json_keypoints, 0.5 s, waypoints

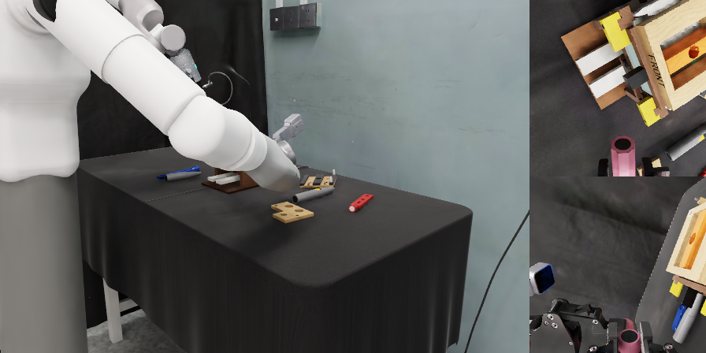R 443 -41 171, 26 96 8, 38 -2 -93, 19. L 415 6 176, 36 -13 -93, 87 -31 38, 30. Camera -209 -975 360, 61 75 -26, 77 -63 -1
{"right": {"points": [411.4, -156.3, 160.7, 435.4, -40.5, 188.8, 450.2, -41.4, 152.6]}, "left": {"points": [372.8, 22.1, 286.9, 437.2, -1.6, 185.3, 393.6, 14.0, 166.4]}}

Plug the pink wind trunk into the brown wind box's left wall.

{"right": {"points": [411.7, -157.4, 162.3, 437.9, -41.2, 180.3, 445.9, -41.9, 162.0]}, "left": {"points": [358.8, 37.2, 339.7, 419.7, 7.3, 237.6, 373.8, 18.5, 219.5]}}
